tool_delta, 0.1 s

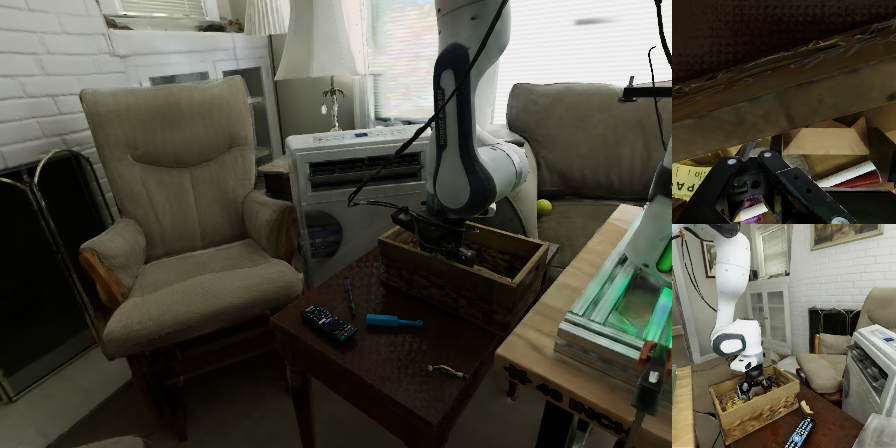R 206 484 688, 1 100 0, -49 0 87, 61. Camera 512, -3 43 90, 100 7 0

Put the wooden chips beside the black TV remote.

R498499489500500500460
